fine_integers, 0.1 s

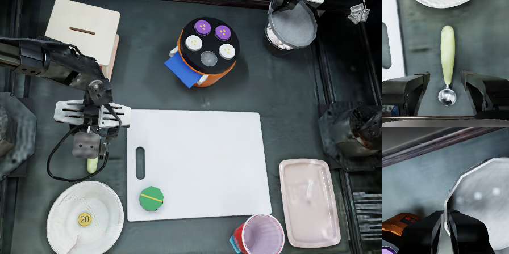R 310 -213 140, 9 12 -99, -26 -95 -14, 2. L -9 233 44, -25 0 -97, 8 100 -2, 44. Camera -249 213 854, 30 -24 -92, -7 -97 23
31020,-21273,14027,-29757,4078,-1090,241,-879,23299,4412,-1215,-28823,171,4409

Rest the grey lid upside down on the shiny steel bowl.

32053,-21932,10633,-30483,4482,-269,0,-989,23666,4133,-1416,-28799,43,4462
